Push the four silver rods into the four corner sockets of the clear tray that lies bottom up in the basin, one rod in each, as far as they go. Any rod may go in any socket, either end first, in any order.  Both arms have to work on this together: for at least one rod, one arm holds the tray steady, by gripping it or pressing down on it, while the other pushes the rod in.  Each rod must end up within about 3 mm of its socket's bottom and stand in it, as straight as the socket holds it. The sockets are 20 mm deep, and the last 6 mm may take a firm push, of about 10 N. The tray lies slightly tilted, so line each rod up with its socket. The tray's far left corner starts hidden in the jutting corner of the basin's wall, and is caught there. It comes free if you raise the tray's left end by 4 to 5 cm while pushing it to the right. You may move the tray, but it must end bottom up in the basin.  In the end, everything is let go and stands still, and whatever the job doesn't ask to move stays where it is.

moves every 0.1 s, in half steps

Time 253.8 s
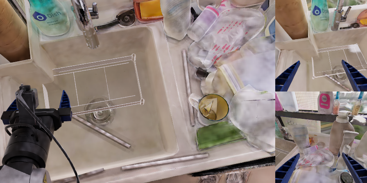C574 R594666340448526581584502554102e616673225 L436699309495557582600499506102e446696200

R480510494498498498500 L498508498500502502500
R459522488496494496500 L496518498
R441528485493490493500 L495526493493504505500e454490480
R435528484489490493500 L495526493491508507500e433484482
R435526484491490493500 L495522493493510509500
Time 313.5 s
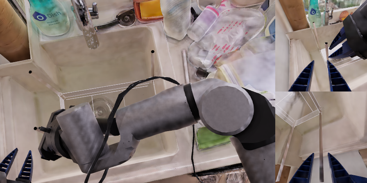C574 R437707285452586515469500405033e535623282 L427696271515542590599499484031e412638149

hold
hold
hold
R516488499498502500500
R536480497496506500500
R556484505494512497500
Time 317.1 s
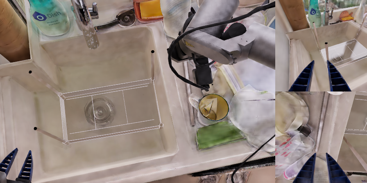C574 R534711341501599512403504477023e580622288 L427696271515542590599499484031e412638149

R521534538501522490500
R516530527501520492500
R507528517500514496500
R501530508500508496500
R499528506
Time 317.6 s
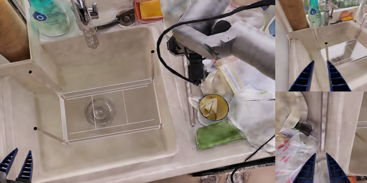C574 R536718347508599512401509490023e572627289 L427696271515542590599499484031e412638149

R500522504502504498500
R502516504
R500516502500502498500
R500514504
R500514504500504500500
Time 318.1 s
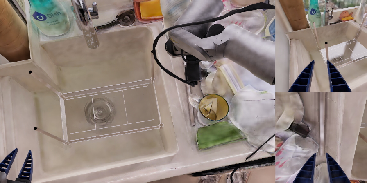C574 R536722348509599513401510492023e570630289 L427696271515542590599499484031e412638149

R500514504
R500510500
R500504500
hold
hold
R500506502
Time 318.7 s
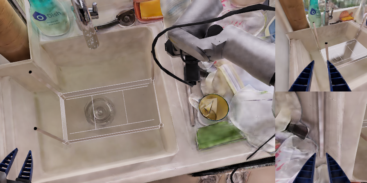C574 R535723348509599513401510494023e569631289 L427696271515542590599499484031e412638149

R500512502
R500516502502500498500
R500516502
R498510500
R500510500
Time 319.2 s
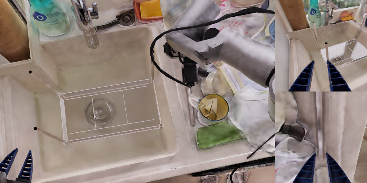C574 R535726348510599514401511494023e567633289 L427696271515542590599499484031e412638149

R500512500
R500512500
R498510500
R496508500
R496510500
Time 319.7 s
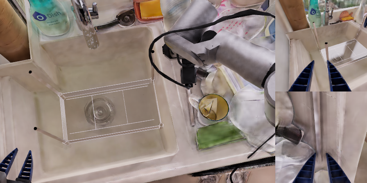C574 R534729348510599514401511494023e566634289 L427696271515542590599499484031e412638149

R498510500
R500500500
R500500500
hold
hold
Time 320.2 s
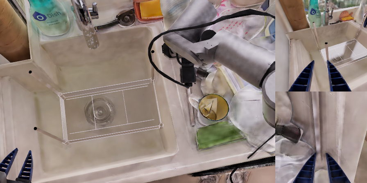C574 R534729349510599514401511494023e565635289 L427696271515542590599499484031e412638149

R500500500500500500478
R500500500500500500478
R500500500500500500491
R500500500500500500492
R500500500500500500492
R500500500500500500492
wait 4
R498482496502506502492
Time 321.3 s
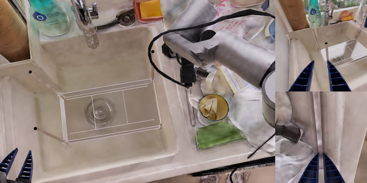C574 R534728348510599514401511495008e566633289 L427696271515542590599499484031e412638149

R499464492504510502492
R499438486512514505492
R500424476515522507492
R491424461519520508492
R480430454526516506492
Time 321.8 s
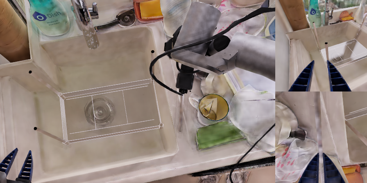C574 R533713342508596525401504516008e578622289 L427696271515542590599499484031e412638149

R465448447526506502492
R456460448524502500492
R462472456518500502492
R455480462520494500493
R447486461526490498492
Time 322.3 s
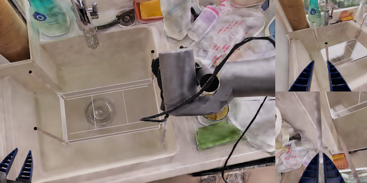C574 R523704332508588546402499519008e576616288 L427696271515542590599499484031e412638149

R451492462520488498492
R451494466518486498492e444476501
R441492469524482498492e428474500
R460492478518484498492
R464500479516484497492
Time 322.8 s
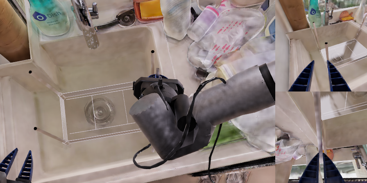C574 R511703325503578562400498507008e563614289 L427696271515542590599499484031e412638149

R450498479522480498493
R442502471522474498492e434500492
R448500477522474498492e439498491
R462498481518478498493
R474500478514482499492
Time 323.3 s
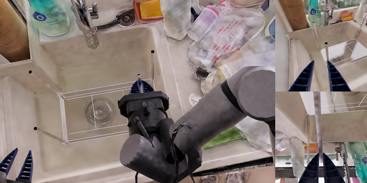C574 R499703319490565575401499487008e552615287 L427696271515542590599499484031e412638149

R491488461494490497492
R505478444472496494492
R499462448470498497493
R499464444468498499492e527436488
R501466446468498499492e529438487
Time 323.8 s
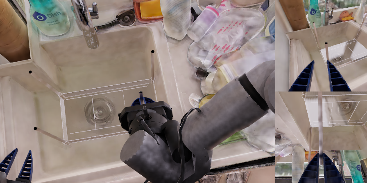C574 R501698305492582557401501484009e557605286 L427696271515542590599499484031e412638149

R500460454470500497492
R500462454470500497492
R498462456470500499492
R500464454470500499492
R500466452470500499492
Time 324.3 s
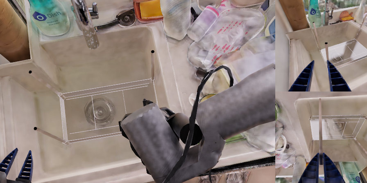C574 R503690292496595530401501483009e564597284 L427696271515542590599499484031e412638149

R499476464478502498492
R498484476486502499492
R499488494494500499492
R497490510
R509490537502492500492
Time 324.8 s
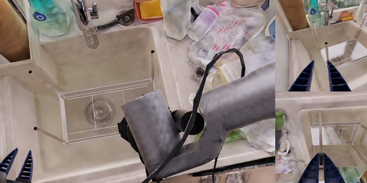C574 R503686290497598521402501482009e567596283 L427696271515542590599499484031e412638149

R521488554506486499492
R529492563508486499492
R527496557506486499492
R524498548504490500492
R512500527
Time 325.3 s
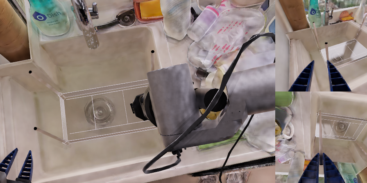C574 R509685303495596526405503469008e576597283 L427696271515542590599499484031e412638149

R504506522502498500492
R500510524
R502512524
R500508520
R501506516502498500492
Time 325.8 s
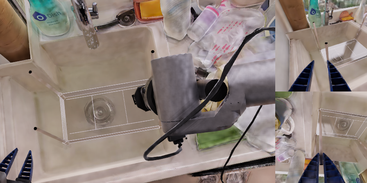C574 R510687308495596527405504468008e576599284 L427696271515542590599499484031e412638149

R499506514
R501506512
R501506512
R501506512
R499504508
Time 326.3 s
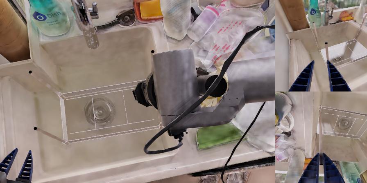C574 R510688311495596527406504467008e576600284 L427696271515542590599499484031e412638149

R500502504
hold
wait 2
R500504496
R501506492
R503508488
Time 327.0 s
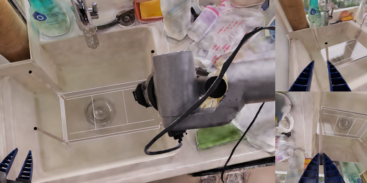C574 R510689311495596528405504468008e576600285 L427696271515542590599499484031e412638149

R503510488
R505510488
R505508486
R503506492
R500506496
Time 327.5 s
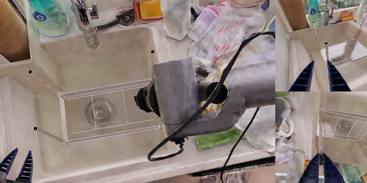C574 R511691309495596528406504468008e577600285 L427696271515542590599499484031e412638149

R500506498
R500508498
R500510498
R500510498
R500512498
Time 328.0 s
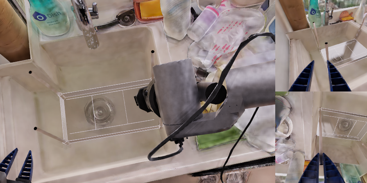C574 R511692309494596529406504467008e577601285 L427696271515542590599499484031e412638149

R500512496
R500500500500500500493
R500500500
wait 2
R500498500
R498494500
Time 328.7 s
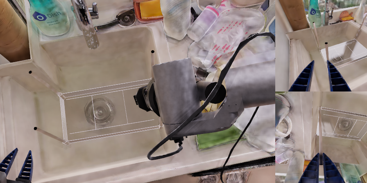C574 R510692310494596528406504467008e577601285 L427696271515542590599499484031e412638149

R500494498
R500494496
R500496496
R498496500
R498496502
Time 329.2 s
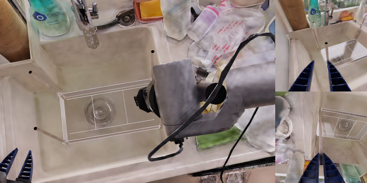C574 R511692309494596528406504467008e577601285 L427696271515542590599499484031e412638149

R498496502
R498496502
R498496500
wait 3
R500500500
R502500500
R502504500
R502508500
R502512500
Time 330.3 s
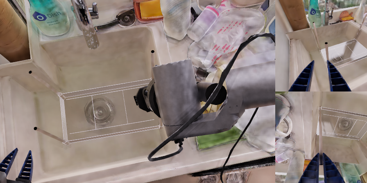C574 R510692310494595529406504467008e577601285 L427696271515542590599499484031e412638149

R502514498
R502510498
R500506500
hold
hold
hold
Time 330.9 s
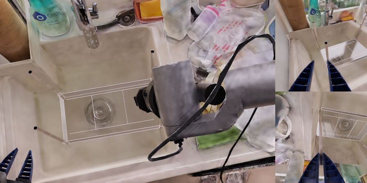C574 R510693310494596529406504467008e577602285 L427696271515542590599499484031e412638149

R505502492504500502493
R505502484508500503493
R505502486
R505500486504498502493
R507498485508500503493
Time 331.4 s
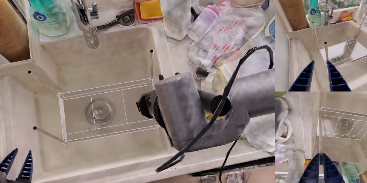C574 R511693307492594534405504468008e578601285 L427696271515542590599499484031e412638149

R508498481508498503493
R505498484506498501493
R507500485506500501493
R508500483508498503493
R508502481508498503493
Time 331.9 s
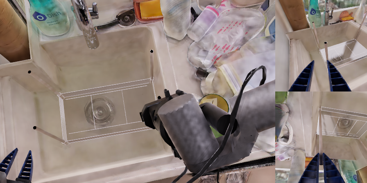C574 R513693303489591540405503468008e579601284 L427696271515542590599499484031e412638149

R508502483508500503493
R508502483508498501493
R508504481506498501493
R508506481506500503493
R507506485506500501493
